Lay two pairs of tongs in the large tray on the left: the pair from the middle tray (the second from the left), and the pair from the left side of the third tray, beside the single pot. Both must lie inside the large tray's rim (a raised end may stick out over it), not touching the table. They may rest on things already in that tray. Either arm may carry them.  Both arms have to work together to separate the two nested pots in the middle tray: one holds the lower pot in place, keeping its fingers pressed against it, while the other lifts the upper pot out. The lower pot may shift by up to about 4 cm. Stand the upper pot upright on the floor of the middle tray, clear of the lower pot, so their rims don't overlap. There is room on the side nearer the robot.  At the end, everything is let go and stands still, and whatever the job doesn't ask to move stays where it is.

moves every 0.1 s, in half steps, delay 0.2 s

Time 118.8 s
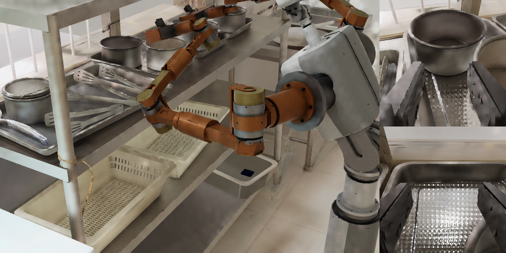C528 R487662813423531556558496581040e617622811 L464653725437537569574501567025e469672616 E500529

L500500496
hold
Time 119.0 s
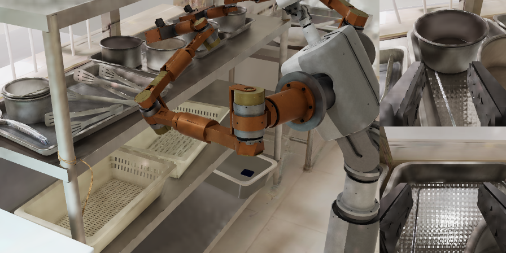C528 R487662813423531556558496581040e617622811 L464652722437537569574501567025e468672615 E500529

hold
hold
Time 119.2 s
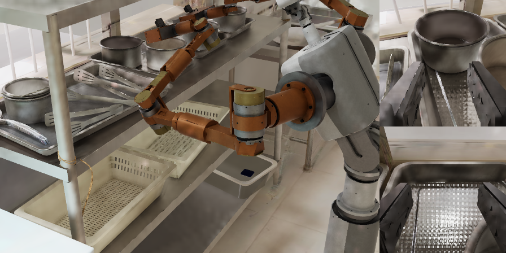C528 R487662813423531556558496581040e617622811 L464652722437537569574501567025e468672615 E500529

hold
hold
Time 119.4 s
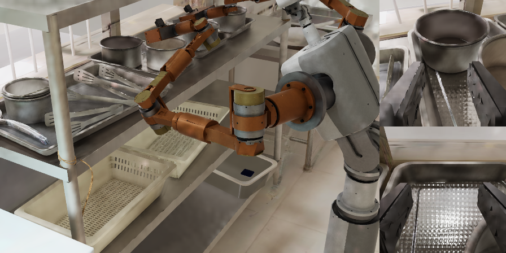C528 R487662813423531556558496581040e617622811 L464652722437537569574501567025e468672615 E500529

hold
hold
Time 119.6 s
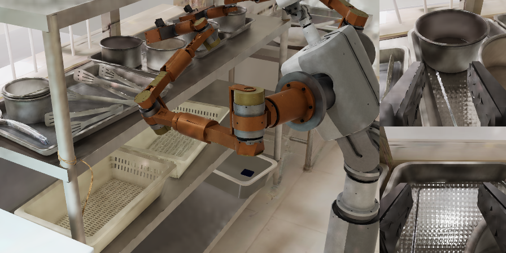C528 R487662813423531556558496581040e617622811 L464652722437537569574501567025e468672615 E500529

hold
hold
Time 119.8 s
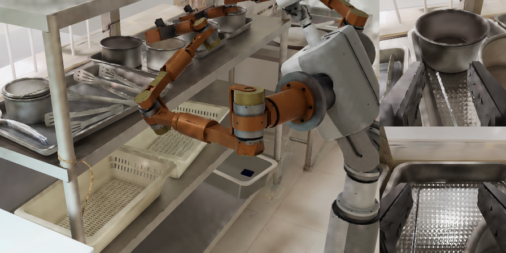C528 R487662813423531556558496581040e617622811 L464652722437537569574501567025e468672615 E500529

hold
hold
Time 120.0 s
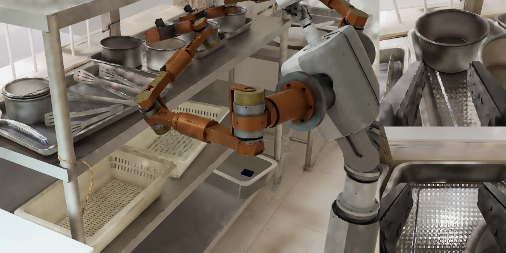C528 R487662813423531556558496581040e617622811 L464652722437537568574501567025e468672615 E500529

hold
hold
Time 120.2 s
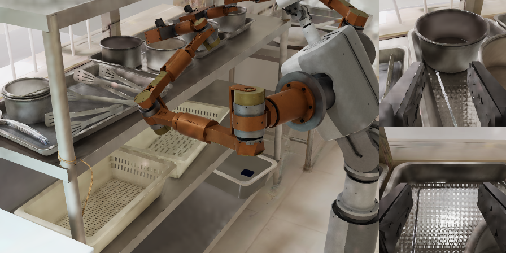C528 R487662813423531556558496581040e617622811 L464652722437537568574501567025e468672615 E500529

done
